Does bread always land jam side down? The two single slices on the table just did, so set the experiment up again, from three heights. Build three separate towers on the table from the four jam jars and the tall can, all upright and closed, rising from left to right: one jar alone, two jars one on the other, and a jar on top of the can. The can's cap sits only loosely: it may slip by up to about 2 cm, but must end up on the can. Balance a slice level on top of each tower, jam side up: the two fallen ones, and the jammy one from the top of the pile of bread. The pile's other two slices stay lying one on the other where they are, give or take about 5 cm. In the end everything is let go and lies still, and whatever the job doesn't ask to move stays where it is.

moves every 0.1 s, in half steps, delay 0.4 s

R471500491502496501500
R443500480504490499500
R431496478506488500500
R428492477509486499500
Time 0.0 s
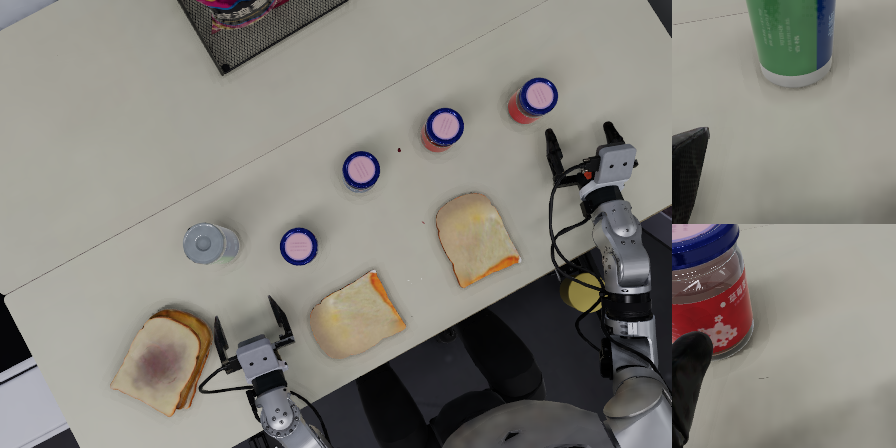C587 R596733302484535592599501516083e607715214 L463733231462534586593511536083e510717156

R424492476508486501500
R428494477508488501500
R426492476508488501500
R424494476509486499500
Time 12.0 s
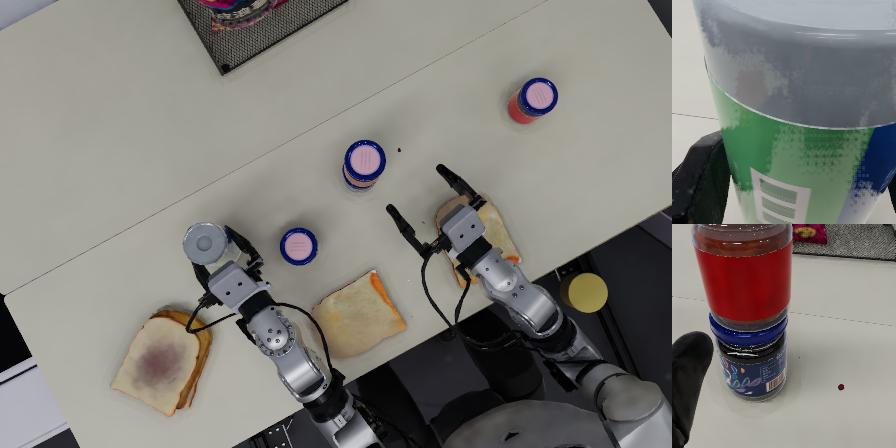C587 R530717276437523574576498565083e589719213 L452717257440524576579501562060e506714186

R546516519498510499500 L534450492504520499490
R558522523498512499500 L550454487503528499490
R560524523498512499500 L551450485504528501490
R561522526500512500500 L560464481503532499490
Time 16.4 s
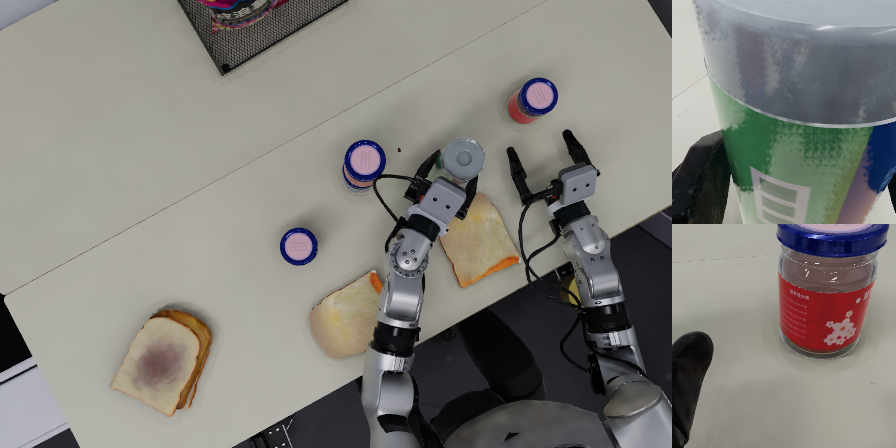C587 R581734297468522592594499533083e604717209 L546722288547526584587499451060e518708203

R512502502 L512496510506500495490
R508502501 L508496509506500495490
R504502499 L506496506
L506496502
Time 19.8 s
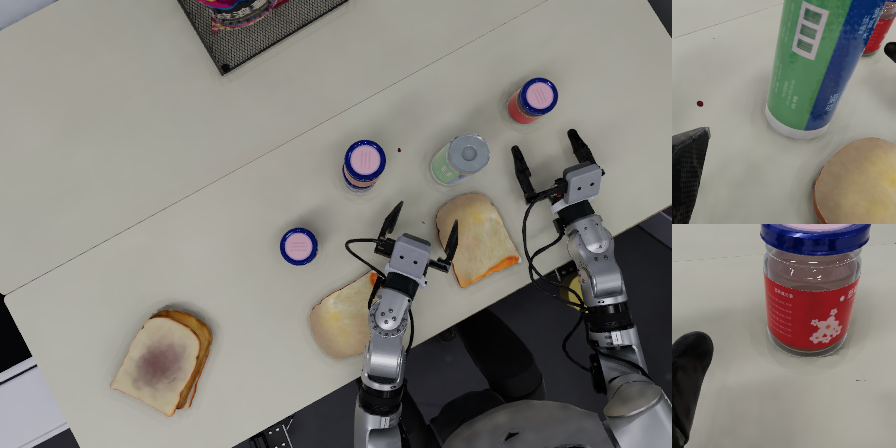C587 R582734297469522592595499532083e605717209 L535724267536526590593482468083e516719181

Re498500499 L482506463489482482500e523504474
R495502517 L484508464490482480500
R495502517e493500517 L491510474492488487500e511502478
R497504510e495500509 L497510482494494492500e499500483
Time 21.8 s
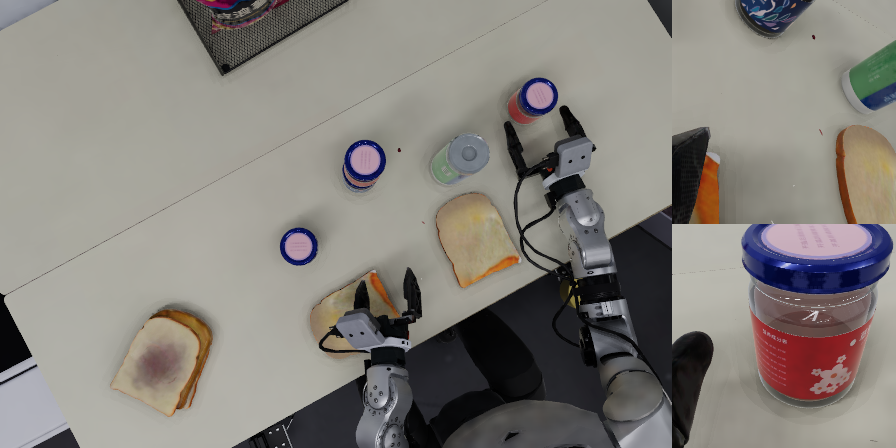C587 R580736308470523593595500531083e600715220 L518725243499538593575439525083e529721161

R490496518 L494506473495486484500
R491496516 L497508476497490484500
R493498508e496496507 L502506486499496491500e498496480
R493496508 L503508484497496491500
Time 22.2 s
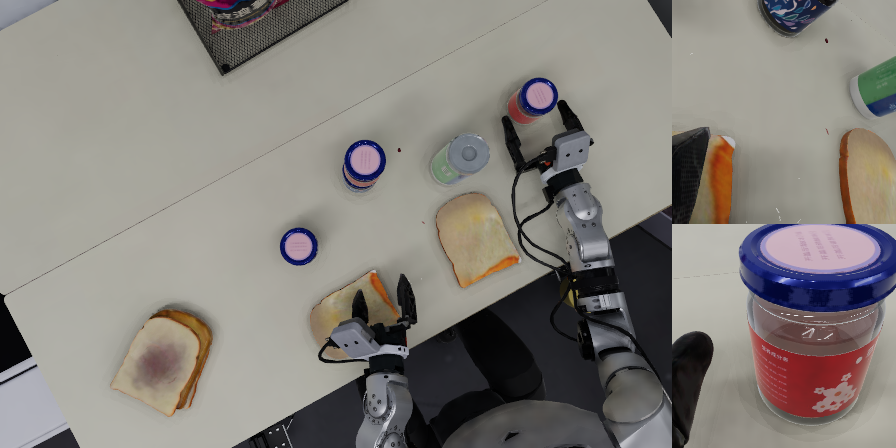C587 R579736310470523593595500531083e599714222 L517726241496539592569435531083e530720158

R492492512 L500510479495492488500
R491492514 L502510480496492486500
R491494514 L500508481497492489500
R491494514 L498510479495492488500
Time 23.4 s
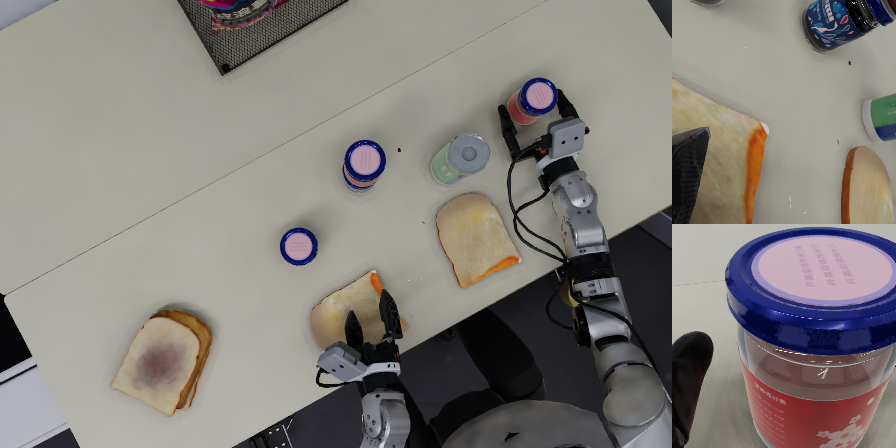C587 R578736314470523592595500531083e597712227 L512726234487542590554427542083e533718152

R495492503 L508506496
R495494503 L507502498
R497498501 L504502499
hold
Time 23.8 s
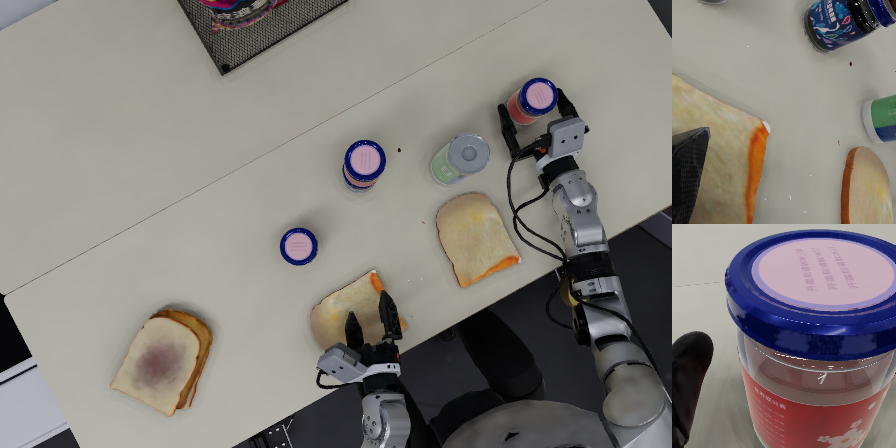C587 R578736315470523592595500531083e597712228 L512726233486542589553427543083e533718152

hold
hold
hold
hold
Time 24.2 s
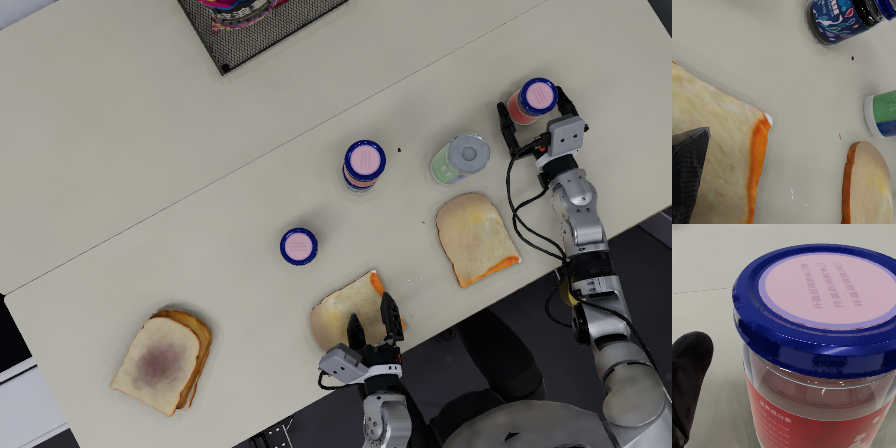C587 R577735315469522593595500532083e596712228 L513727233487543589552426543083e533718151

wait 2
R500500500500502500460 L502524501
R500500500500502500460e498500499 L502524501e501496490
R500500500500502500460 L500544500
R498500499500500500460 L499538502
R496500499500500500460 L498540499
R498500499500500500460 L500520475
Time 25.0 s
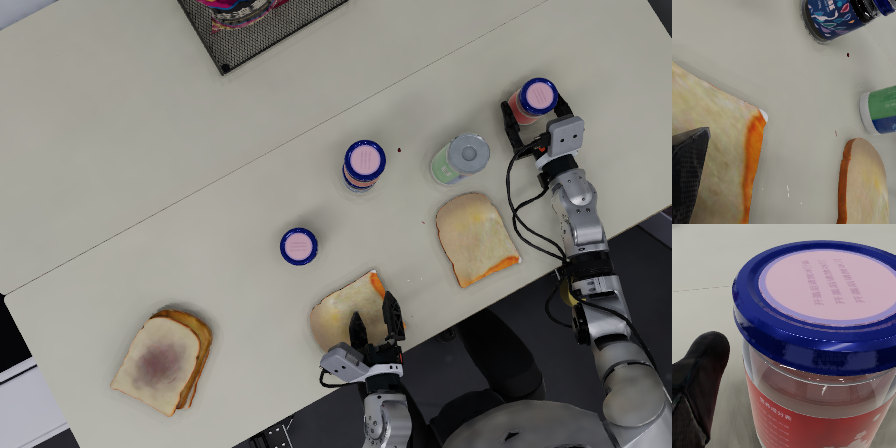C587 R577735315469522593595499531064e596712228 L513728233488543590552426542083e534717151

L499510449
L500504433
L499504430
R493470496 L498504432
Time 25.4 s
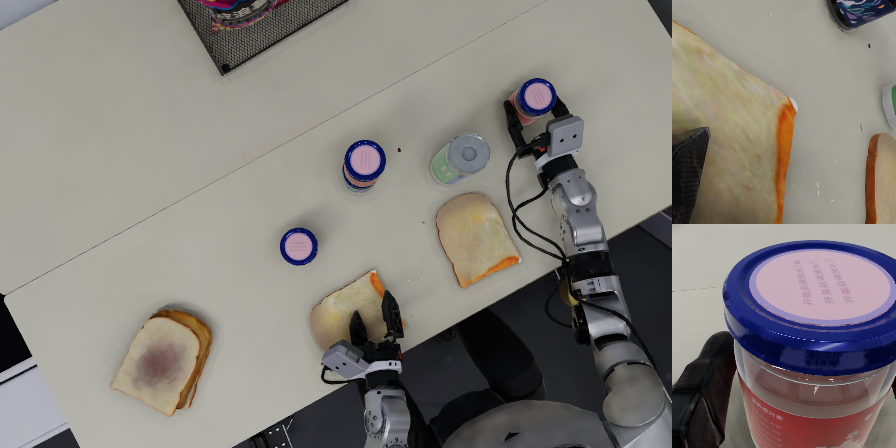C587 R577735315470523593595499531059e596712228 L514734233488542590552425542083e535716148

R488440492 L498504434
R488436492 L496504453
R485428493503498503490 L493490475
R490424493 L492474491
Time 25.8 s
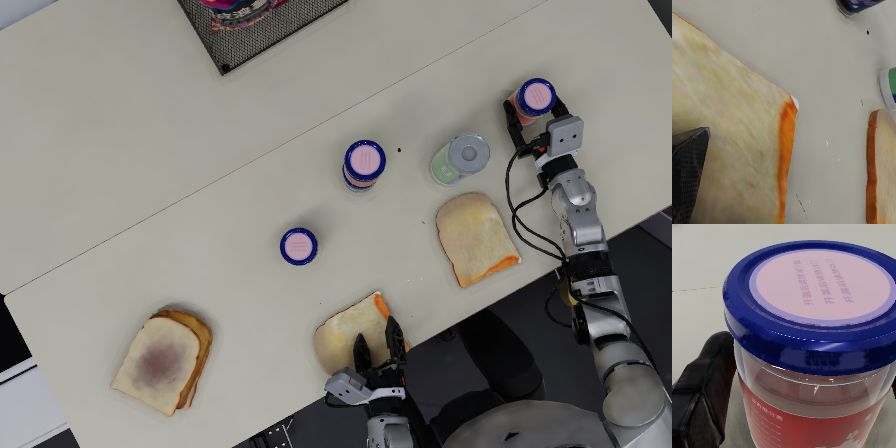C587 R577735315470523593595499531059e597712228 L516734222489541591551424540083e538710139

R493434496501498503490 L495474494e483490486
R492428493 L499462496e480488483
R492418491499498502490 L497450497
R488402490 L497456470509494490500
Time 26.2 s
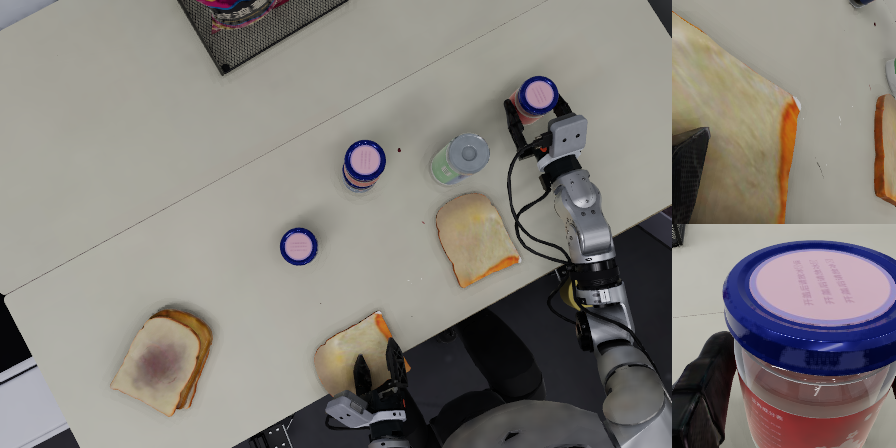C587 R574726313469524592595499532059e598713226 L515734215489542590552425541083e540704133

R489406488 L497476438516492482500
R492434491 L490490440516490484500
R486440485502498501490 L487488443520492483500
R479438479 L488488433523492480500
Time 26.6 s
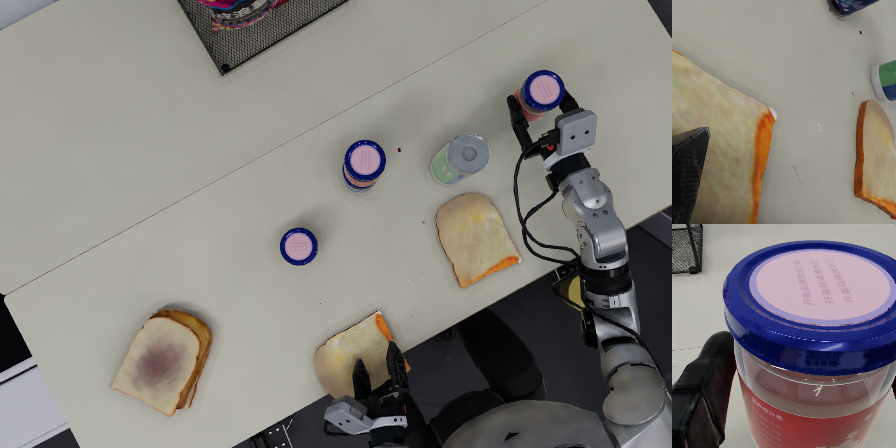C587 R572713311468524592594499533059e599711227 L515727214489542590551425541083e537701130

R481444479 L488496438516494482500
R471456472502496501490 L488498439518494483500e492458485
R458468461499494502490 L490500434519494479500
R460472466499494502490 L490504440514494481500
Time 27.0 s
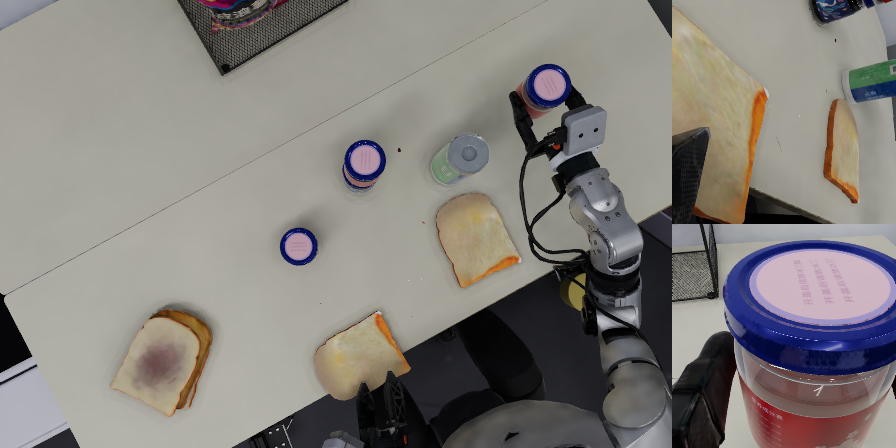C587 R569701309467524591594499535059e598709232 L515724203489533594539415535083e541690125

R455482463500494500490 L485528462514494481500
R449492456500492500490 L484554476516496478500
R451494461502492501490 L489554482510496480500
R451494461502492501490 L490562480509498478500
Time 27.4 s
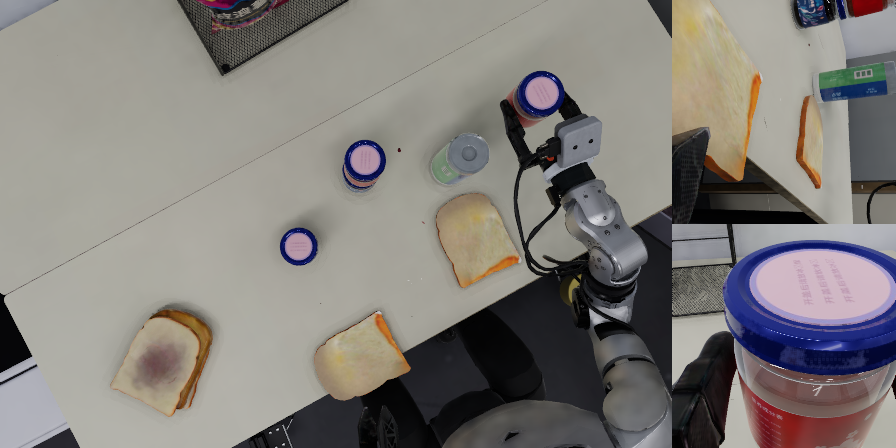C587 R563693304464523591593499537059e594708234 L514724193490522597526407524083e541684122

R448494458502492501490 L489566482514498477500
R453496462502492501490 L491560482511498478500
R466508475 L493550496505498483500
R476518484 L493540510502500486500
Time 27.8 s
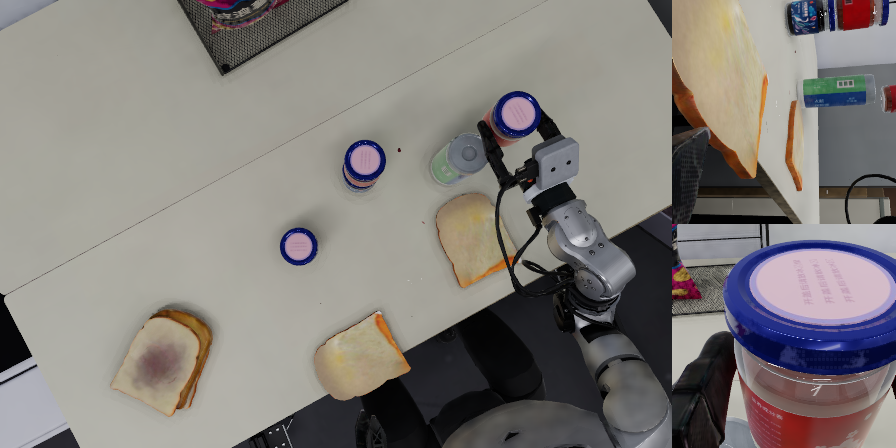C587 R555692297461523589592499540059e588709233 L512730190491512599515402513083e537690123

R479520487500498500490e517510486 L491534514502500488500
R485512493e521506494 L494522513499498491500
R489510496 L494512513
R492510498 L496506513
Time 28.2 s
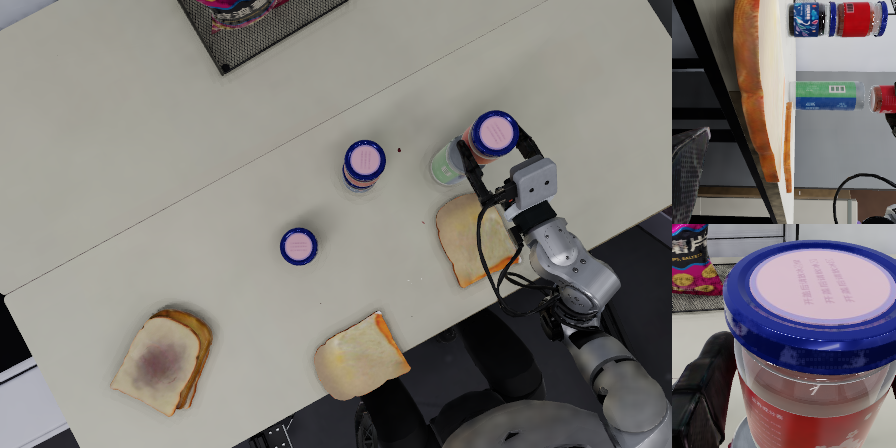C587 R548693291458523588590499543059e585711231 L511739191492504600503400504083e532698127

R497508501 L496504513
R497508501 L494504513
R499508502 L494504513
R499506502 L494504511
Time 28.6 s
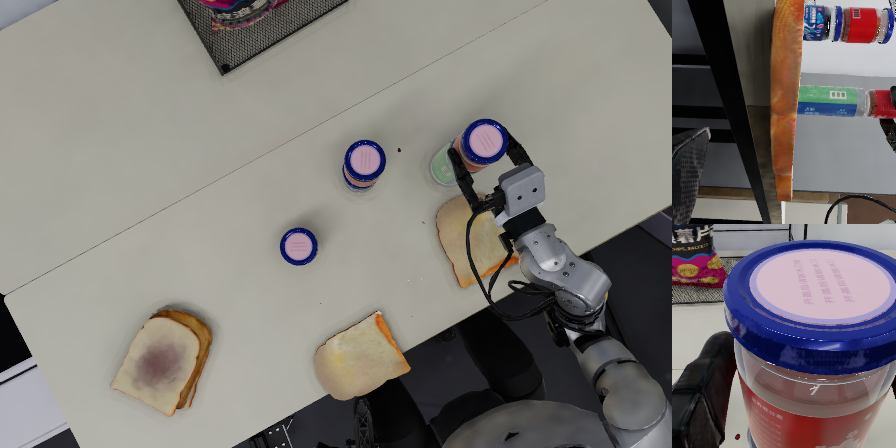C587 R546696289458522588590498544059e587712229 L510742195492503600499400503083e530702130

R499504504 L495502509
R499502504 L497502503
R501502504
L497504497
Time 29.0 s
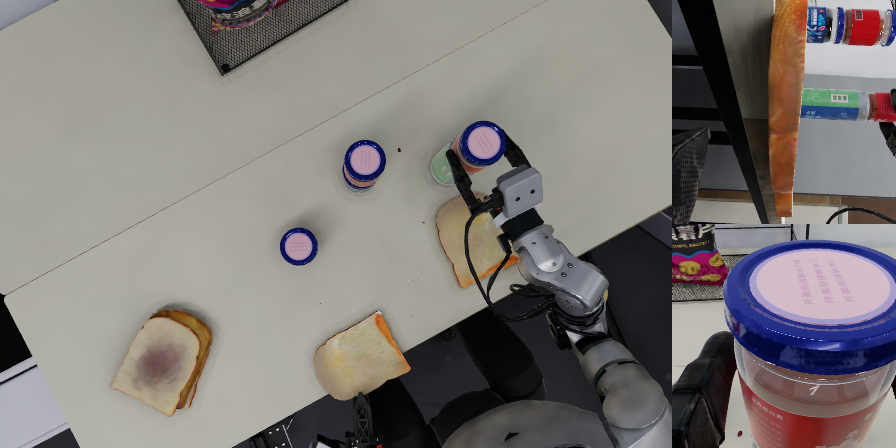C587 R546697289457522588590499544059e588713228 L510742198492503600499400503083e530703131

L497504497
L497504497
L497504497
L497502497
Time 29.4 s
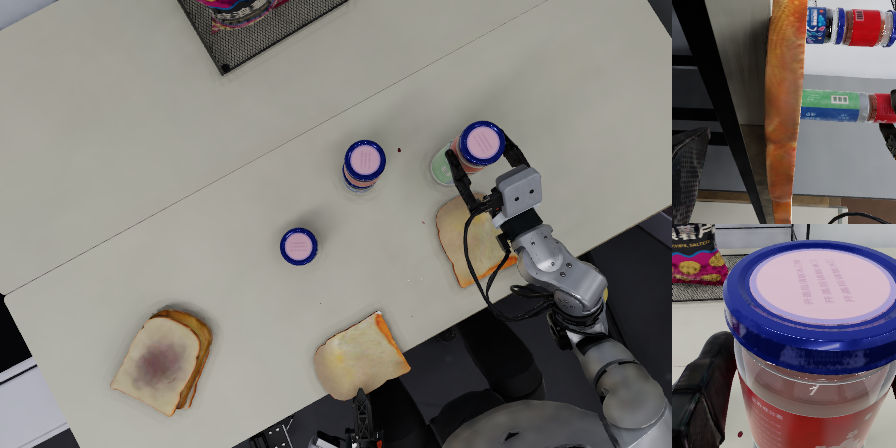C587 R546698289457522588590499544059e588713228 L510742199492503600499400503083e530704131

L497502497
hold
hold
hold
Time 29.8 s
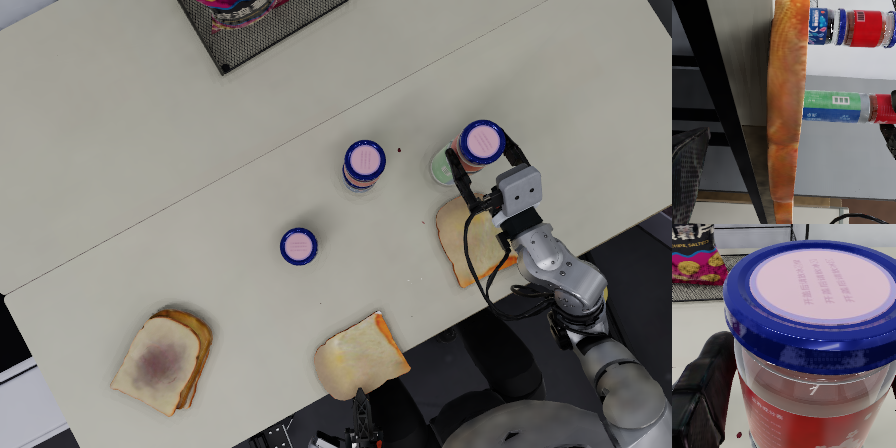C587 R546698289457522588590499544059e588713228 L510742199491503600499400503083e530704131

hold
R500500500500500500525 L501500498500500500460
R500500500500500500525 L501500498499500502460
R500502500500500500520 L501500498499500502460
R501504498 L500500500500500500460
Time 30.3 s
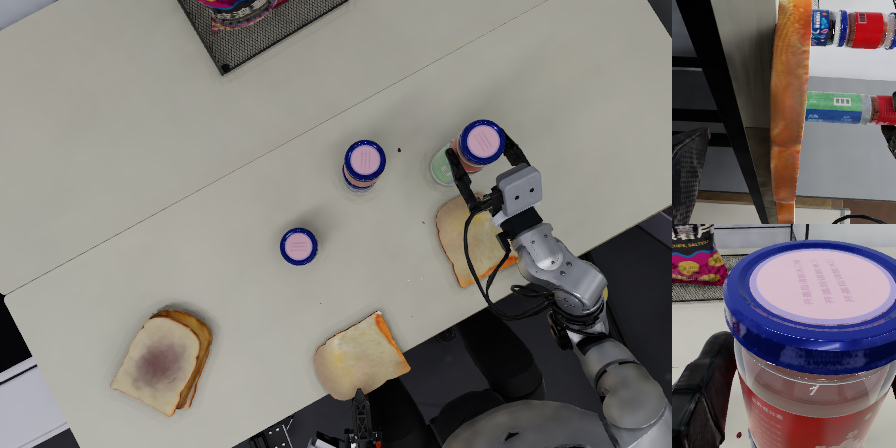C587 R546698289457522588590499544059e588713228 L509742199491504600499400504083e530704131

R501504498 L502498501502502501464
R499504497 L502498501502502501481
hold
hold
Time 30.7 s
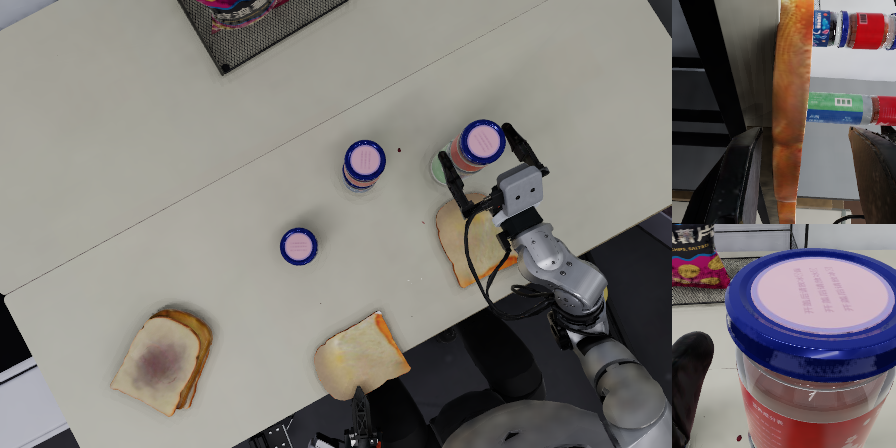C587 R546697290457521588590499544082e588713228 L509742198491504599499400504028e531704131

hold
L498470506498502512498
L496440511498504525498
L493438510498504527498
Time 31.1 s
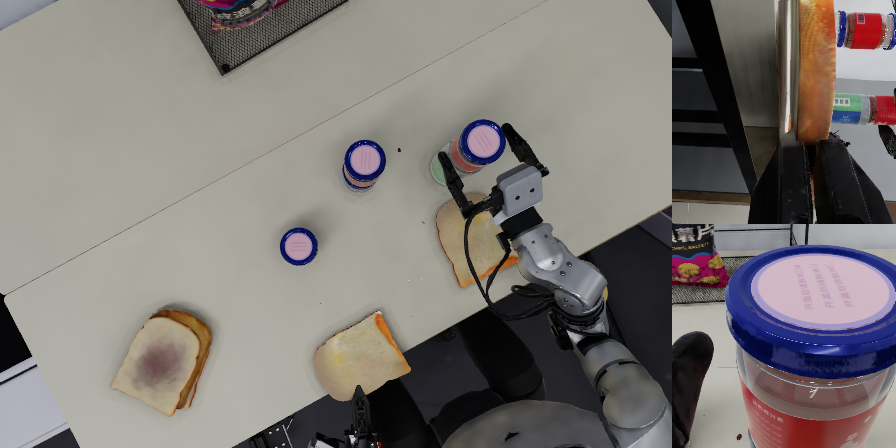C587 R546698289457522588590499544083e589713228 L509742198491503600499400503003e531703131

L487440521499506531498
L483442528499510535498
L480436536500512540498
L478436535500512540498
L478434537500512540498
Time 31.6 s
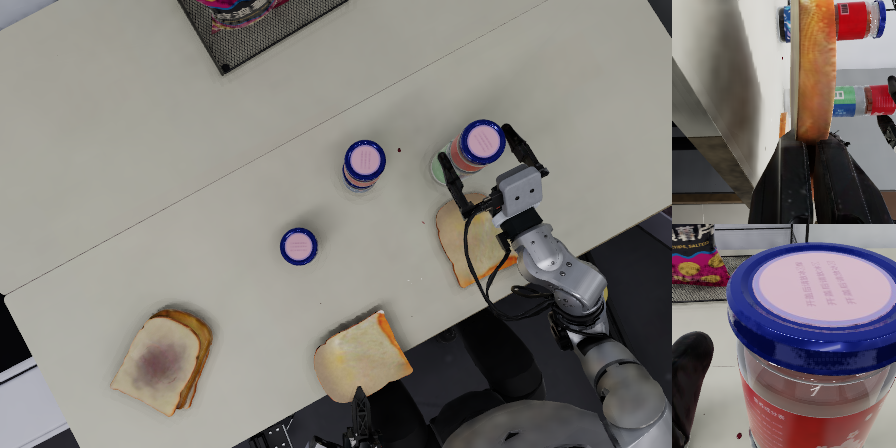C587 R546698289457522588590499544083e589713227 L509734200493504600510401504003e531700128

L477434539501512542498
R512506476511500506500 L477434539504512541498
R523512453520500510500 L478432537504512541498
R528502440531498516500 L484454522506508573498
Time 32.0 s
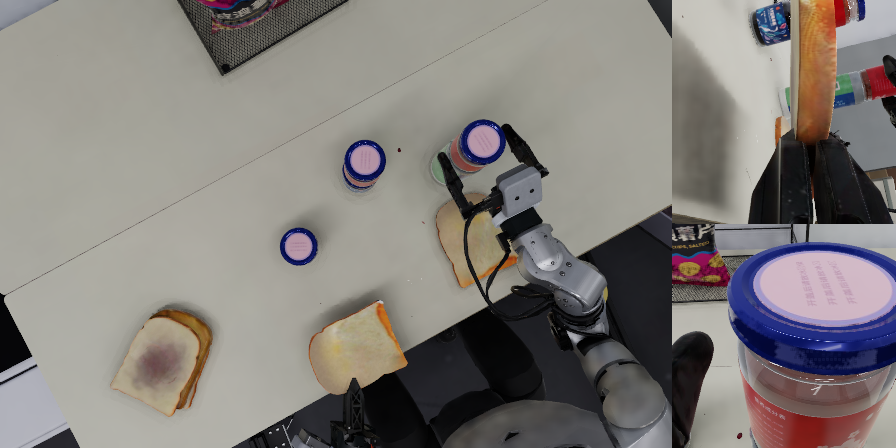C587 R546698289457522588590499544083e589713227 L506724205501504600533406503003e528698127

R524488438536498518500 L491474510510506606498
R516492442524494522500 L493492502513504630498
R509500444513490525500 L497494503513506638498
R501504458498490525500 L501496503513506638498
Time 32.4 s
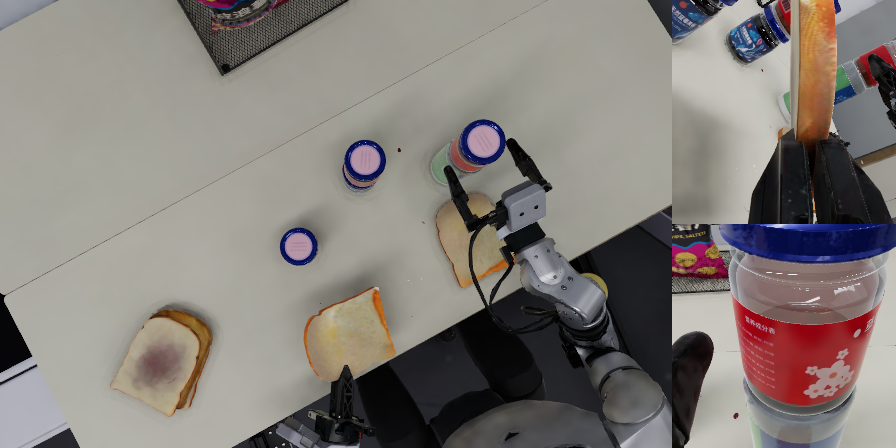C587 R550703284458518589590499543083e595716219 L503714212509504600557418499003e521699127

R496510472488490524500 L502498501510506640498
R492516481481488521500e509496484 L504496501511506638498
R495522482477490520500e512496489 L504496501511506638498
R495522484477490518500 L509484526510504602498
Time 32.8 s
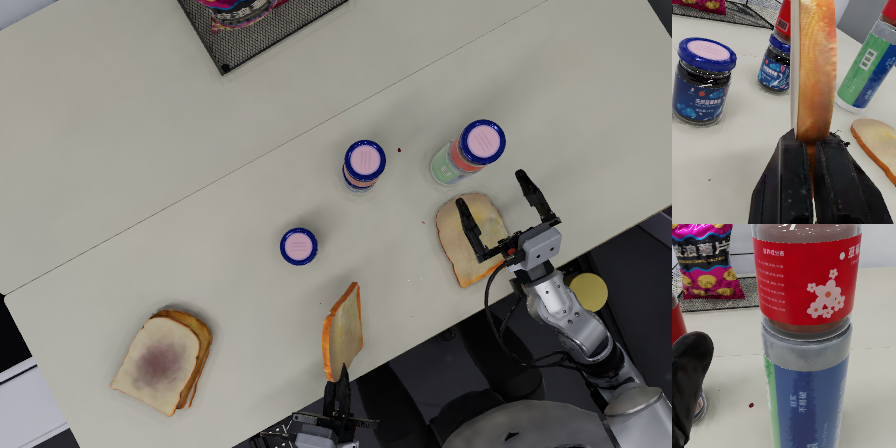C587 R553705274454504589589505546083e604718203 L502713212508504600597477493003e525702130

R498522487476494516500 L511474552507500565498
R499520491479494512500 L510468562505496537498
R497522489480494510500 L509466566503494530498
R498522487480494510500 L509464570503494530498
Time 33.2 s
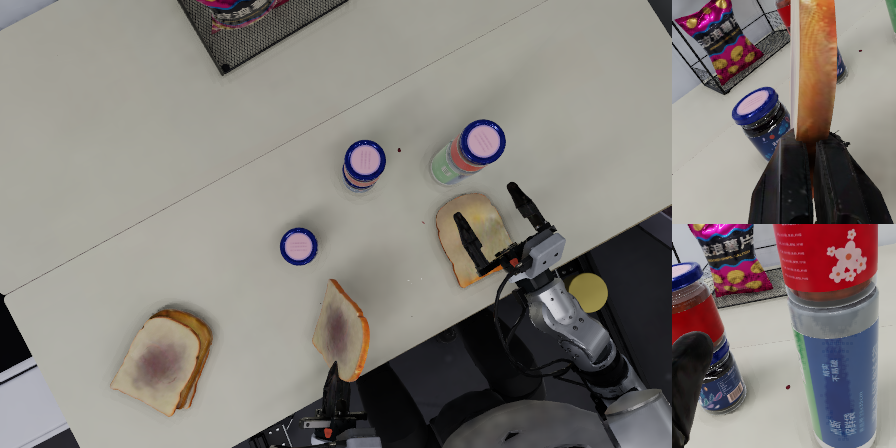C587 R552708270448507585584521550083e606717199 L501713213508504600583554491003e529707134

R498522487480496510500 L509466564504494527498
R498522487480496510500 L509470564504494527498
R498522487477496512500 L509470570504494528498
R497522489481496508500 L510470562502494526498
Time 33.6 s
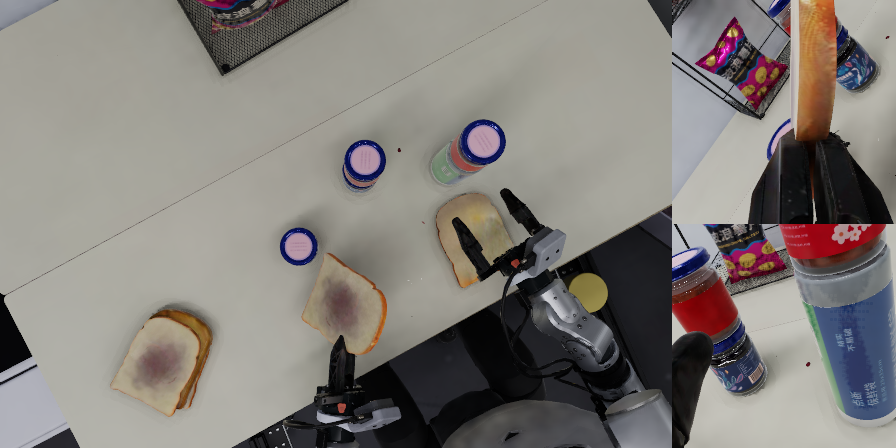C587 R551711268444513582580533550083e606717198 L503708224506505600565575493003e527713142

R498524487478496510500e511496499 L509474564502494528498
R499526485476496509500e511496499 L510474568503494530498
R500522487478496510500 L510478562502496526498e493510567
R500522487478498510500 L512484562500496525498e498506566
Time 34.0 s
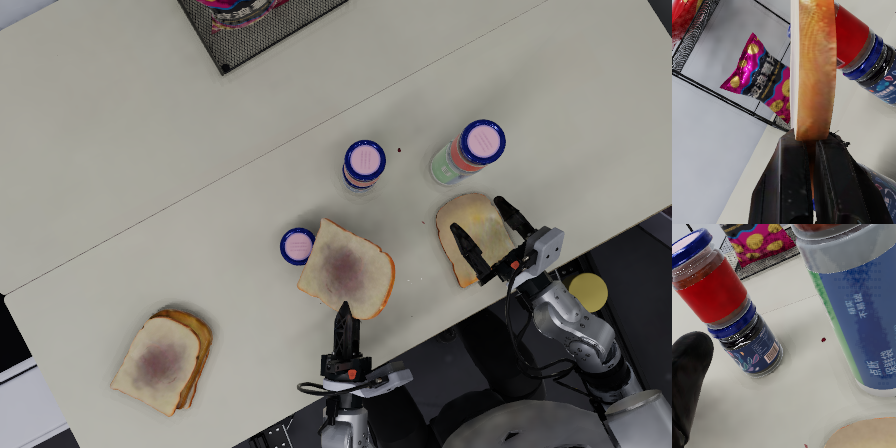C587 R550714266441519578577543548083e605717197 L504703236502504600552586496003e524718153

R500526487474498509500 L516484570501496530498
R498524487477498507500 L515484564502496528498
R498524487477498507500 L519488567502496526498
R498524487479498508500 L521486572504496528498
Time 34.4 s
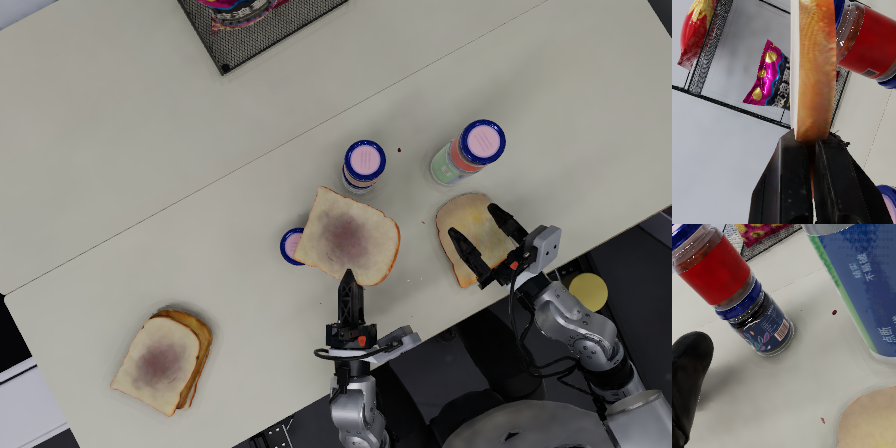C587 R549717264438524574573552544083e606717197 L504699247498503600537593498003e522721164

R498522487479498508500 L522486570502498526498
R498522487479500506500 L520492561503498524498
R500520487479500506500 L520496550504498520498
R499518489482500505500 L520496544503498518498
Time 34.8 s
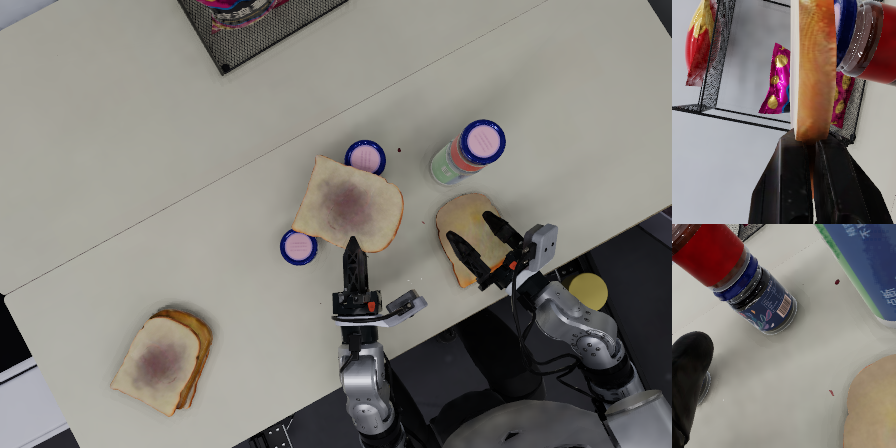C587 R549720262436531570570560538083e606717196 L506698259494504600521598498003e521721174

R499514491486500506500 L518492537504500514498
R499512491488500505500 L516486530506500513498
R500508494492500504500 L515484519506502506498
R500510494491500503500 L513486512507502504498
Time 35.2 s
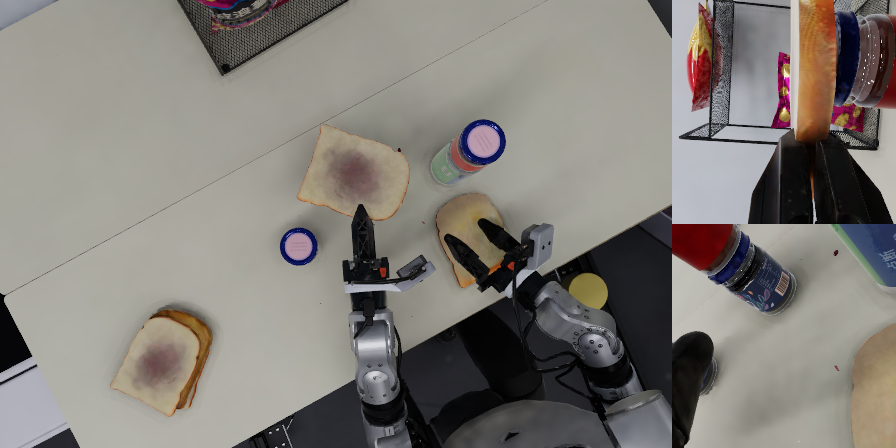C587 R548724260434536566568566531083e605717196 L508699269491504600507600496003e520719182

R501512492487500502500e508498502 L512488508508502502498
R501514492484500503500e508498502 L512492508508502502498
R499514491486500504500 L512496508508504502498
R497514491486500506500 L512498508506504502498
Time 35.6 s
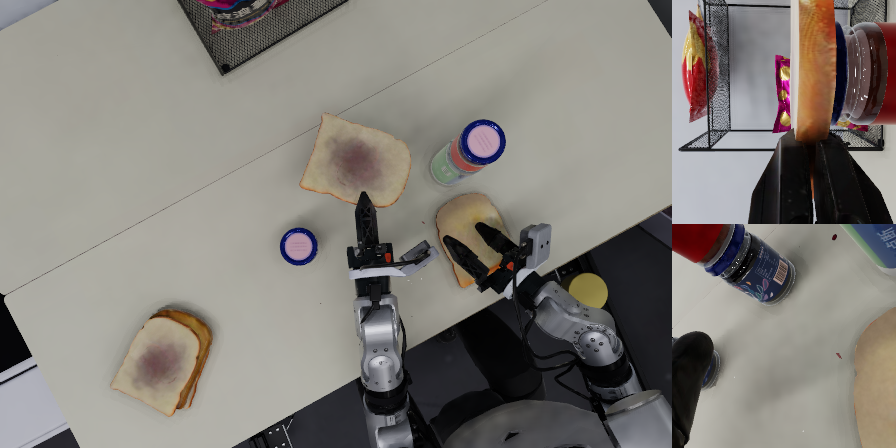C587 R548725259434538564567569528083e605717196 L509701273490505599502600495003e520719185

R499510491488500505500 L513494506506504502498
R498506493493500502500 L510490503
R499504496 L510490503
L510490503
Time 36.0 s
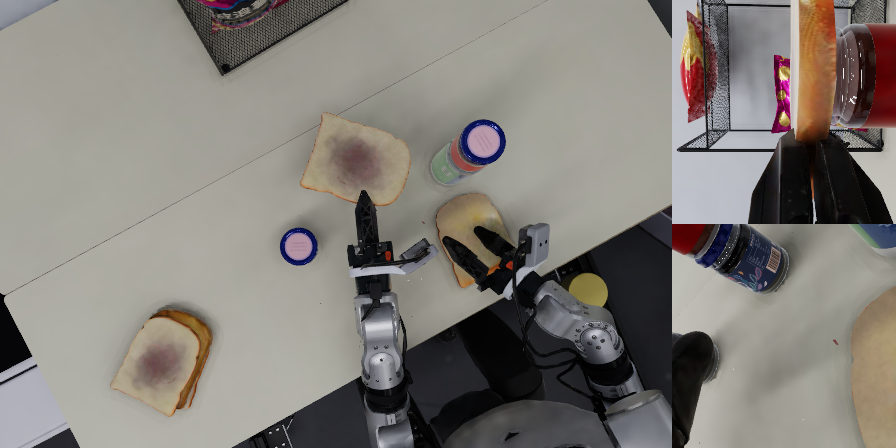C587 R548727258433542562566572523083e606717196 L509703273489504599501600496003e520719185

L510490503
L510490503
L510490503
L510490503
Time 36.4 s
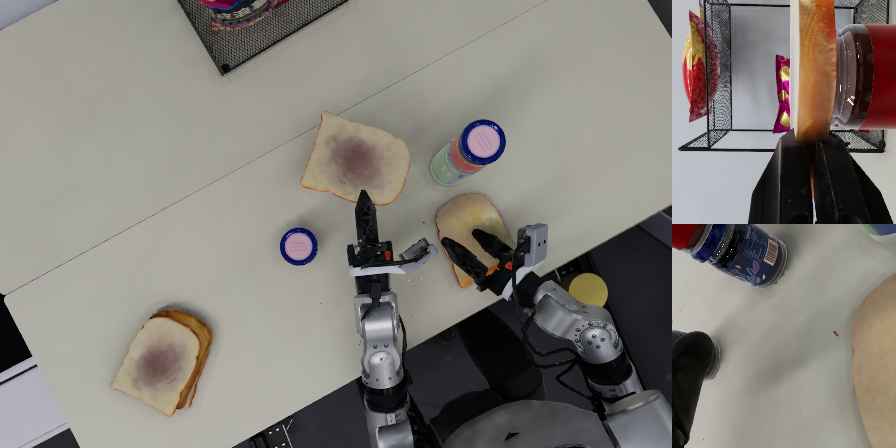C587 R548728258433543560565573520083e605717196 L509703274490503599501600498003e520719184

L505490504
L503492503
L502494501
hold
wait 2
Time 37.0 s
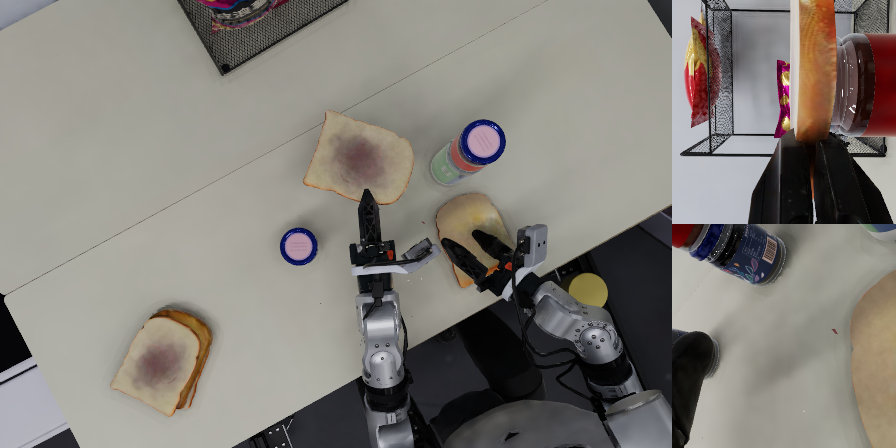C587 R548728258433544560565573520083e605717196 L510703274491502600500600498003e520719185

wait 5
R500524500 L498500499500500500540
R500548500 L500500500500500500540
R501552503 L500500500500500500540
R501540503 L498500499500500500540
R513520479 L501500471500500500536
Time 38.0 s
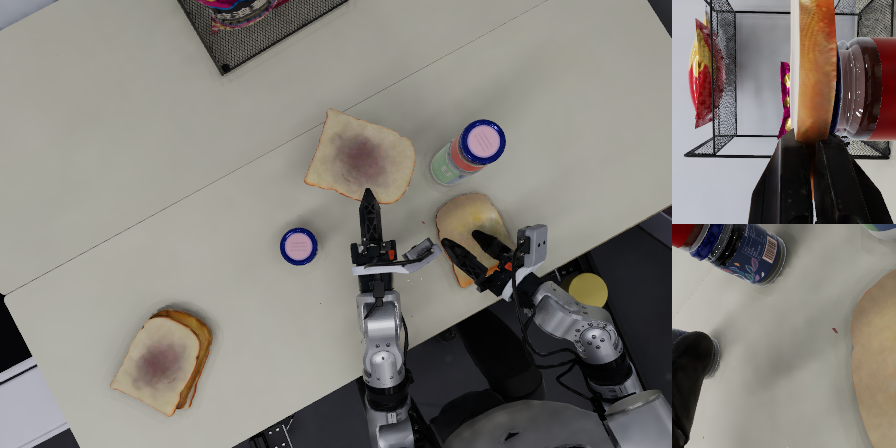C587 R548728257433543560565574520083e605717196 L510702274491501600500600499009e521719185

R527510454 L504500442500500500520
R534506439 L501498425498498499506
R533506435 L499492424499498502500
R533504437 L471494440496490501500
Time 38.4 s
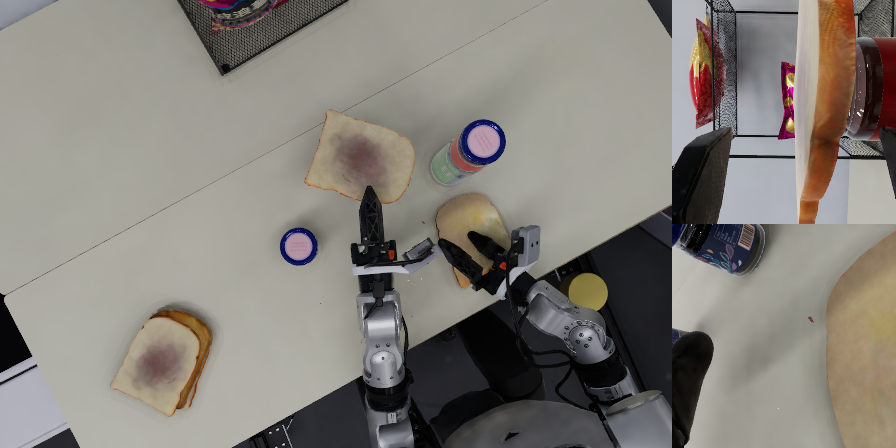C587 R548735257432543560564574519083e605716193 L510702273491501600500600499070e521719184

R532506439 L444498457492484498500
R522506457 L447502475492484498500
R512492476 L436508476490480497500
R504478489 L428512477487478496500
